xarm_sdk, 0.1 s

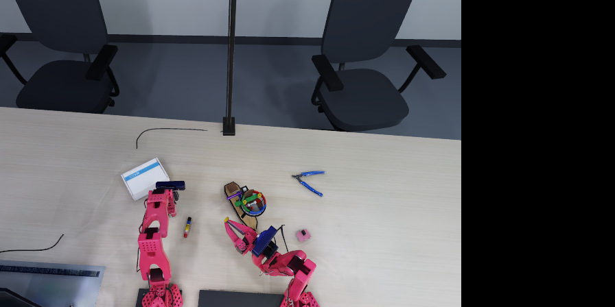R 168 26 118, 63 77 8, 78 -63 0, 5. L 232 213 14, -1 1 -100, -13 99 1, 22. Camera -105 24 878, 57 0 -82, 4 -100 3
right.set_servo_cartesian([167.6, 26.4, 117.9, -2.9, -85.2, -126.3])
right.set_gripper_position(36)
left.set_servo_cartesian([232.3, 213.2, 13.8, 179.2, -0.2, -172.3])
left.set_gripper_position(161)

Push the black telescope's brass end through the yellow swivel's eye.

right.set_servo_cartesian([167.6, 26.3, 117.7, -3.0, -85.3, -126.2])
right.set_gripper_position(0)
left.set_servo_cartesian([231.9, 212.3, 13.6, 179.2, -0.3, -172.6])
left.set_gripper_position(0)
